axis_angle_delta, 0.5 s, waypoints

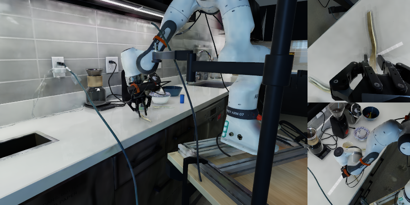R 376 307 20, -2 -21 -98, 7 98 -21, 32. Camera -613 651 330, 90 -37 -23, -38 -92 0

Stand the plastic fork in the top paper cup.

position: 0.1 0.0 -0.2; rotation: -0.45 -0.69 -0.57 0.1; gripper: 0.0
